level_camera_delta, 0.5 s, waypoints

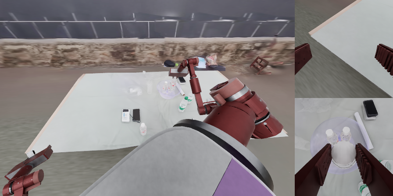R 292 595 837, 4 83 56, 100 0 -7, 32. L -728 737 167, -52 60 61, 76 1 65, 92. Base. Head -40 48. Camera 927, 0 74 67, 100 0 0

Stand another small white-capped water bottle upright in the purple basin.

R520499539500497500468 L500500500 B500500500 E500499
